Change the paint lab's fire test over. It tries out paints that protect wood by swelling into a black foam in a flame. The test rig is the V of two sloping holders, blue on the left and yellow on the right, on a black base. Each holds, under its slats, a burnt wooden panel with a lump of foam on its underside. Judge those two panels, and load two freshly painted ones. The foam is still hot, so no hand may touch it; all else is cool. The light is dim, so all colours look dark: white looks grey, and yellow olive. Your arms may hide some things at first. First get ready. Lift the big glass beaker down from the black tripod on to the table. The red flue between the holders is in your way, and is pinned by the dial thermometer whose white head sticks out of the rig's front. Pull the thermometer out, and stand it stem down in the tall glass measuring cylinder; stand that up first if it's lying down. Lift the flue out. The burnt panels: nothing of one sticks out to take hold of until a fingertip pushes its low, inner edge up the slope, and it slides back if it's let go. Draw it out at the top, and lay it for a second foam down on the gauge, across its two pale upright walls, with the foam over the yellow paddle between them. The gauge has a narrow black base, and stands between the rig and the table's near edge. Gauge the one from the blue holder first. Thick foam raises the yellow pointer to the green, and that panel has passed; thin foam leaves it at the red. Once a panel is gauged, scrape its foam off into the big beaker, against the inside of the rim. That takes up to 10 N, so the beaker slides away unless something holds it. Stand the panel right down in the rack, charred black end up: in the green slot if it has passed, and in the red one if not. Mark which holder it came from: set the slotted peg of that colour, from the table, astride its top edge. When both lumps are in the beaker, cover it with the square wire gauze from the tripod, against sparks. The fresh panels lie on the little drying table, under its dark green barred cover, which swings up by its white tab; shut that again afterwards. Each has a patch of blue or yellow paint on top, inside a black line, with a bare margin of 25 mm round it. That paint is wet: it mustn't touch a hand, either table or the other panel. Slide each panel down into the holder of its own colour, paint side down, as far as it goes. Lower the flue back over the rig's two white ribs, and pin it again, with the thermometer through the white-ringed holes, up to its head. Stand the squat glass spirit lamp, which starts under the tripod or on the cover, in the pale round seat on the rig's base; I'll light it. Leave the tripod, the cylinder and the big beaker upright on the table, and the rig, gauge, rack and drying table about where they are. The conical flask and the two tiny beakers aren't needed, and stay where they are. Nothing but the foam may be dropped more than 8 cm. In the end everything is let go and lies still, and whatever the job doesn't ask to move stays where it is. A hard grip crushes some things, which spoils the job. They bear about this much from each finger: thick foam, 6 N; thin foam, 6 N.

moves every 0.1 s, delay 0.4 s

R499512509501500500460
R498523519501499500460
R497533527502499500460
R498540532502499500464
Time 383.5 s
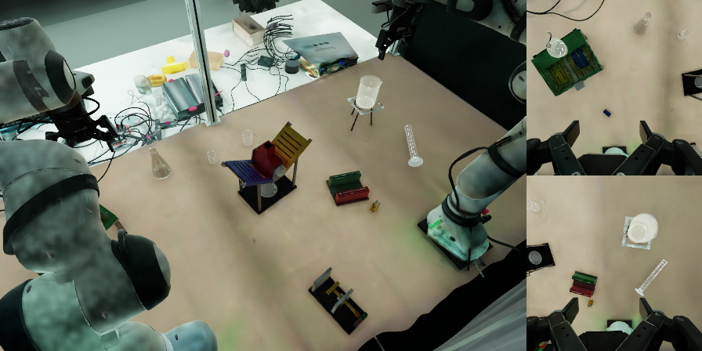C553 R614675508499600492588505548088e671619411 L391669389503600495589499545088e439620286

R499543534502499499473
R501541533503498499483
R501540533503498499492
R502538534504498499500
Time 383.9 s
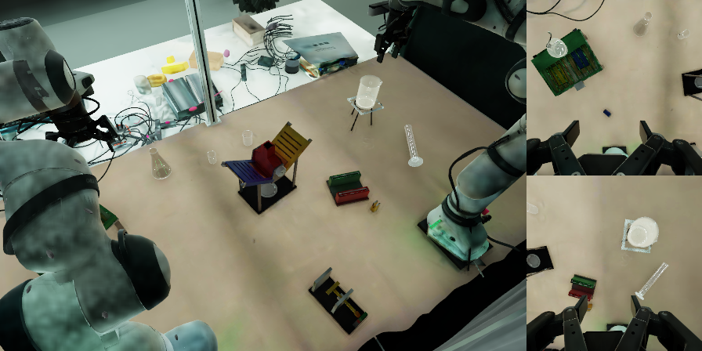C553 R613680512499600493588505548061e670620414 L391669389503600495589499545088e439620286

R502537533504498499500
R502538533504498499500
R502538533503498499500
R503536532503498499500
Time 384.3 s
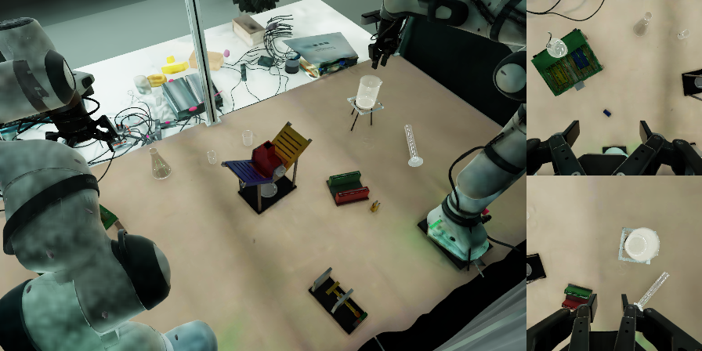C553 R611692521499600494588504548039e666621420 L391669389503600495589499545088e439620286

R503526525503498499500
R503521522503498499500
R503516520503498499500
R503514519503498499500
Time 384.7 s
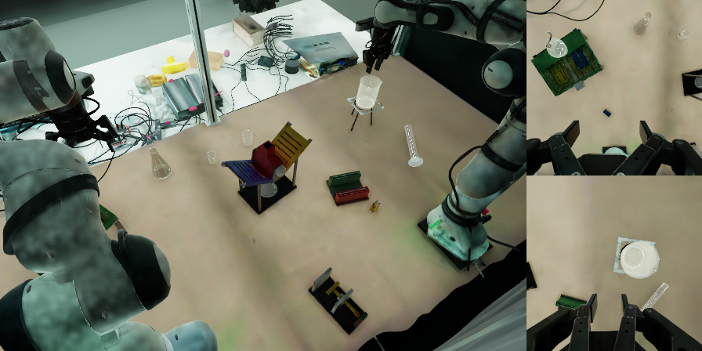C553 R610704530499600496587503549039e663623426 L391669389503600495589499545088e439620286

R503513519503498499500
R503511518502498499500
R503509516502498499500
R503507515502498499500
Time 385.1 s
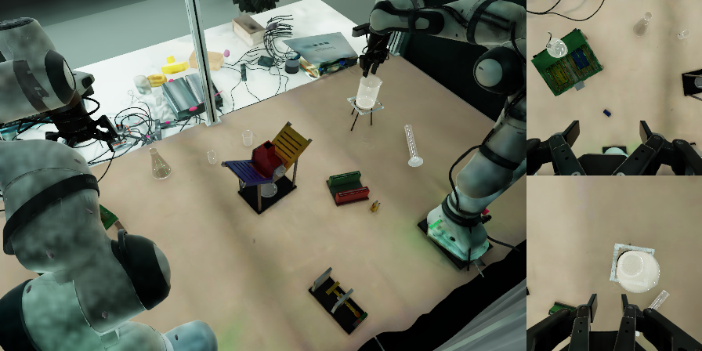C553 R610711535499600497587502549039e661625430 L391669389503600495589499545088e439620286

R503506515502498499500
R503506515
R503505515
R503504513
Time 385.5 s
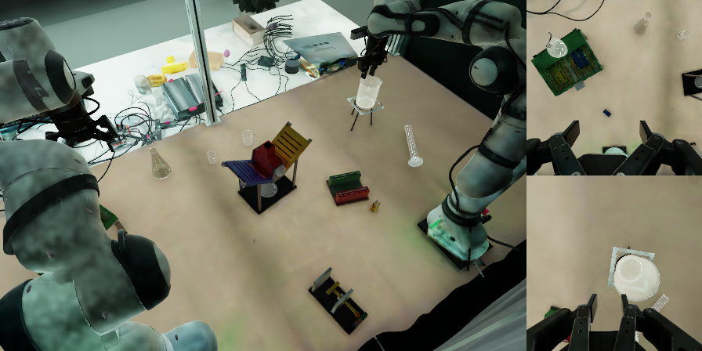C553 R610715537499600498587502550039e660627433 L391669389503600495589499545088e439620286

R503502511
R503500509
R503498508
R503498508
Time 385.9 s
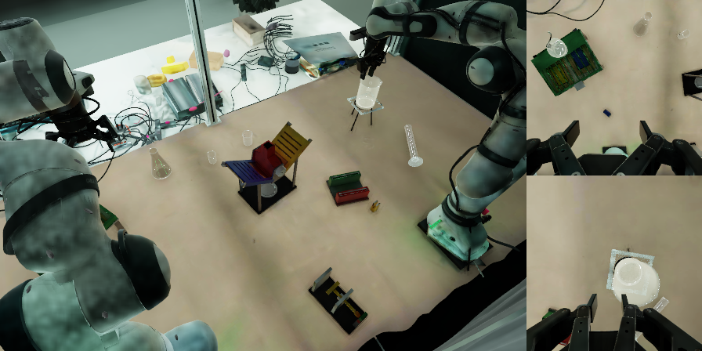C553 R609717539499600498587502550039e660627434 L391669389503600495589499545088e439620286

R503499507
R502500505
R501501503
hold
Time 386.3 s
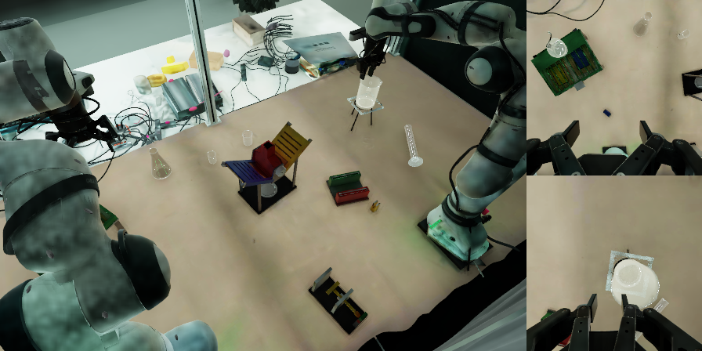C553 R609717540499600498586501550039e659628435 L391669389503600495589499545088e439620286

hold
hold
hold
hold
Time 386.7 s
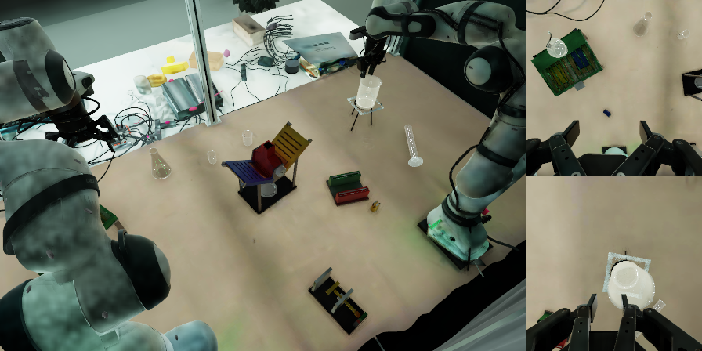C553 R610717542500600499586501551039e659628436 L391669389503600495589499545088e439620286

R500509499
R499520499
R500519498
R500524497
R500523495
R500522494
R501517494
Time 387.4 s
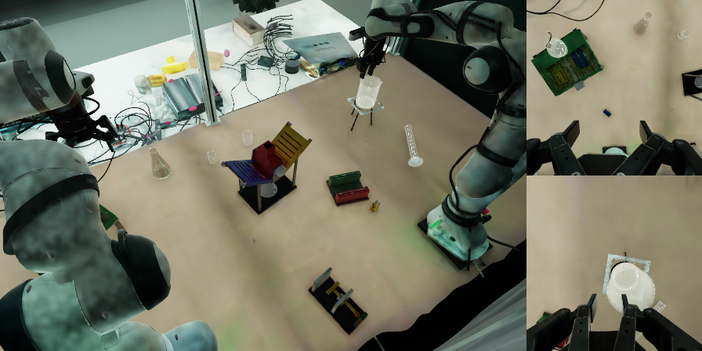C553 R610719543500600500586500551039e659629436 L391669389503600495589499545088e439620286

R500514493
R500512493
R500512493
R500513493
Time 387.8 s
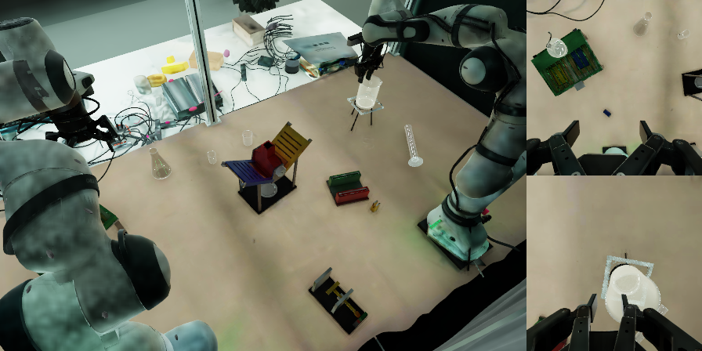C553 R610725543500600500586500551039e658630438 L391669389503600495589499545088e439620286

R500513493
R500513493
R499511493
R499508493
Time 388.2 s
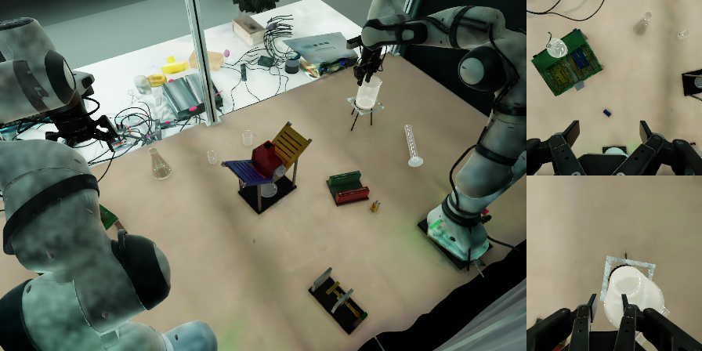C553 R610729543500600500586500551039e657630439 L391669389503600495589499545088e439620286

R499505493
R499503493
R499502492
R500502493
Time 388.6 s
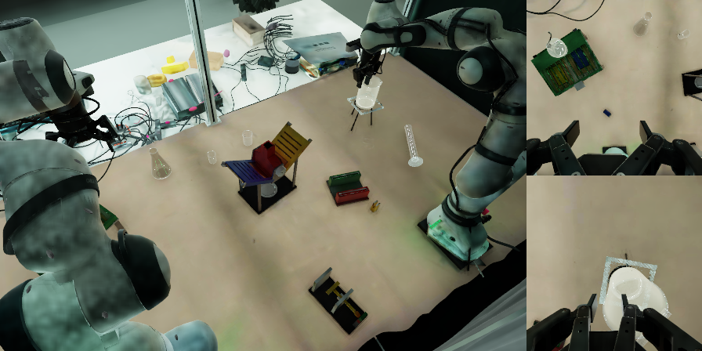C553 R610731543500600500586500551039e657631439 L391669389503600495589499545088e439620286

R500500493
R501498495
R501496496
R500496497501501500460
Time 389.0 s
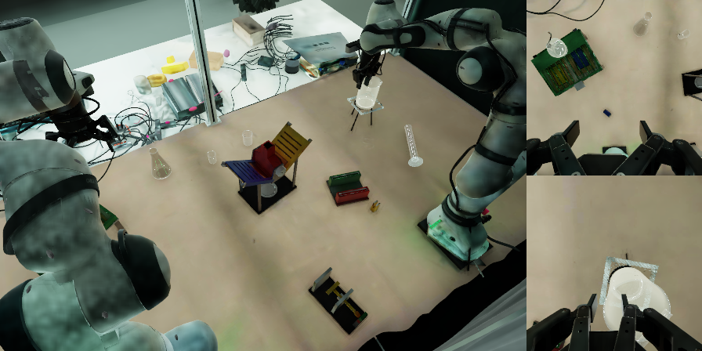C553 R610733543500600499586500551039e657631440 L391669389503600495589499545088e439620286

R500497498501501500460
R500499498500501500463
R500500499500501500473
R500501500500501500482
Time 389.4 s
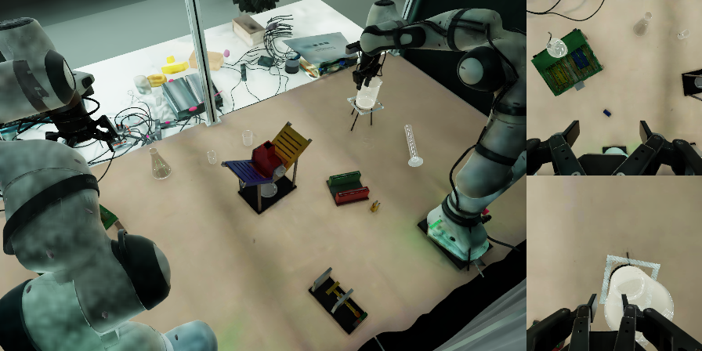C553 R610733542500600499586500551038e657630439 L391669389503600495589499545088e439620286

R499501501500501500491
hold
hold
hold
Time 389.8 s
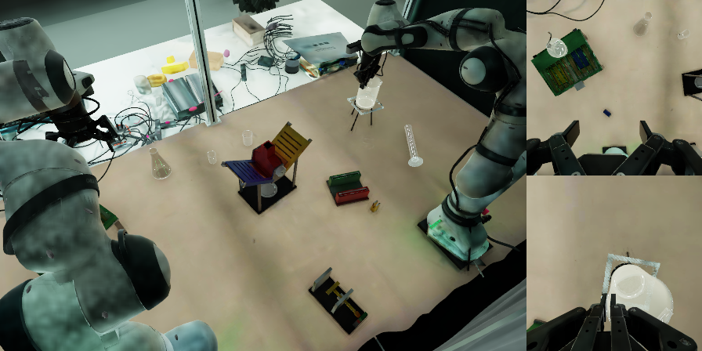C553 R610732541500600500586500552006e658630438 L391669389503600495589499545088e439620286

hold
hold
hold
hold
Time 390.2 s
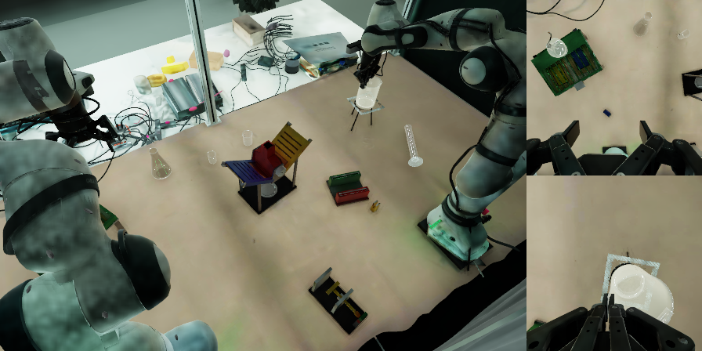C553 R610732541500600500586500551004e658630438 L391669389503600495589499545088e439620286

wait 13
R497484495
R494467489500501500496
R488465476500503500496
R484465464500505500496
R484469455500506500496
R486475449499506500496
R489479445499506499496
R491481445500506499496
R498483457500505499496
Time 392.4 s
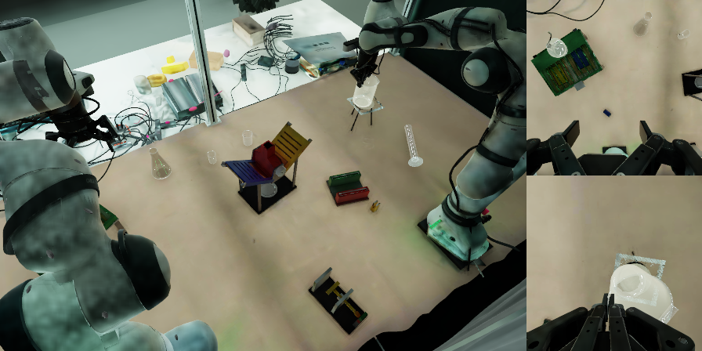C553 R604727537499600500588500548004e657628435 L391669389503600495589499545088e439620286

R498483458501505499496
R498483458501505499496
R494482454501506499496
R498483462501504499496
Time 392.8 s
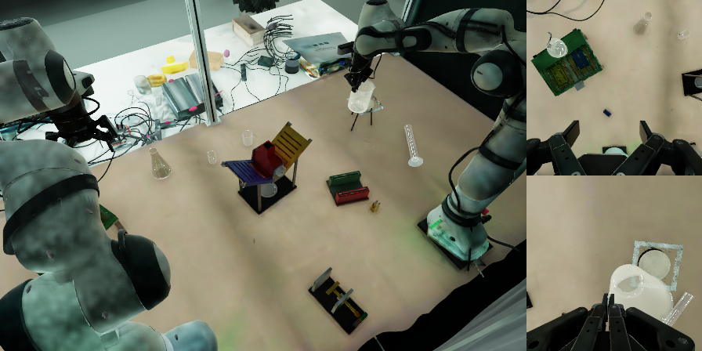C553 R596724524499600499590501543004e658625428 L391669389503600495589499545088e439620286

R497483460502505499496
R496483459502505500496
R494483455502506500496
R497484464502504500496
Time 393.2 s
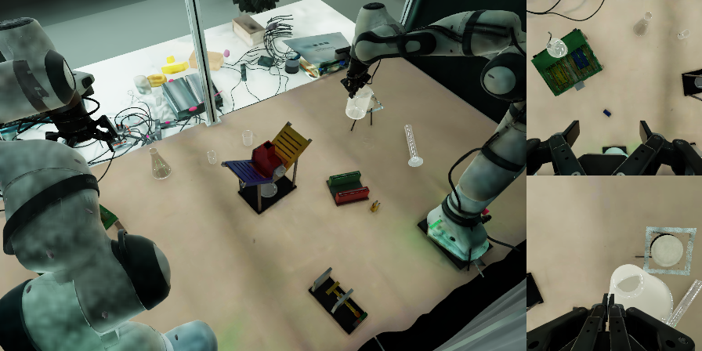C553 R591723514500600498592501539004e660623423 L391669389503600495589499545088e439620286

R496484463502505500496
R495484461502505500496
R492484457502506500496
R495485464501505500496
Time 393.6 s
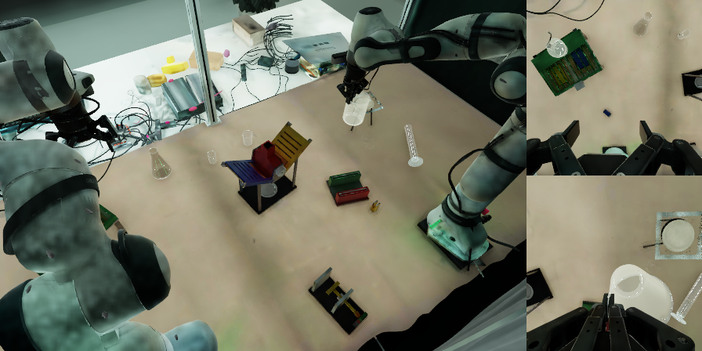C553 R586721503500600498594501534004e662622418 L391669389503600495589499545088e439620286

R494485463501505500496
R494484461501506500496
R492484456501506501496
R496485464501505501496
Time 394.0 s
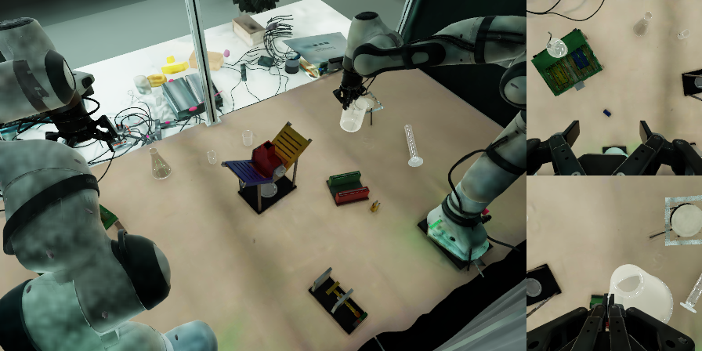C553 R581720493500600499595500530004e663620414 L391669389503600495589499545088e439620286

R495485462500505501496
R494486460500506501496
R491487455500507501496
R495488464500505500496
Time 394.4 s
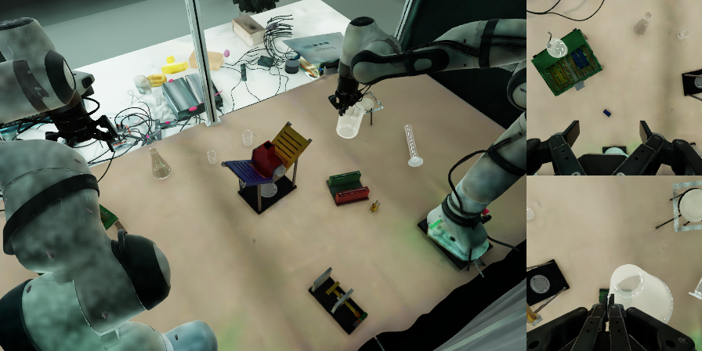C553 R575719483501600500597499526004e664620410 L391669389503600495589499545088e439620286

R495490463500505500496
R494491462500506501496
R491493457500507501496
R489496453500507501496
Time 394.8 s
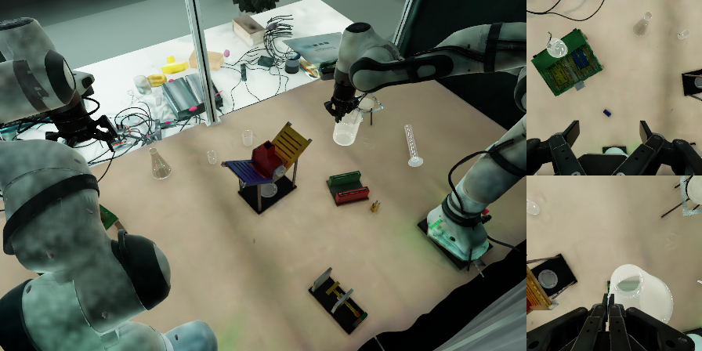C553 R570718472500600500598500521004e665619407 L391669389503600495589499545088e439620286

R488499453500507501496
R487501455501507501496
R486504457501507502496
R486507459501507502496
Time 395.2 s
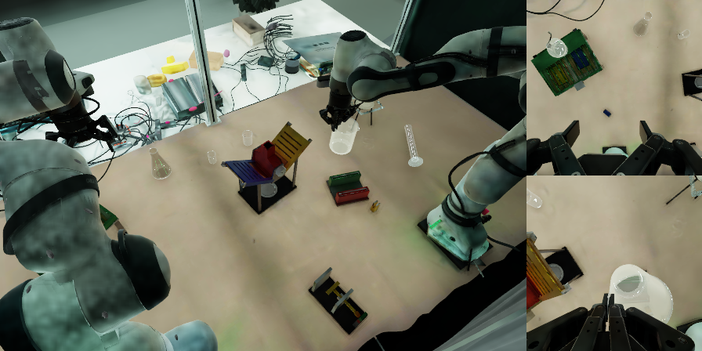C553 R565718461501600500599499516004e665619405 L391669389503600495589499545088e439620286

R485510459501507502496
R490506472500505502496
R489508473500505501496
R487510472500505501496
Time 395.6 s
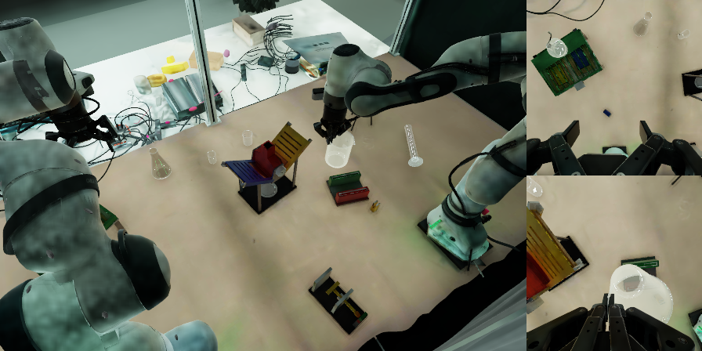C553 R559720447502600500599499510004e664619403 L391669389503600495589499545088e439620286

R483513467500506501496
R487510473500505501496
R487511473500505501496
R486511473501505501496
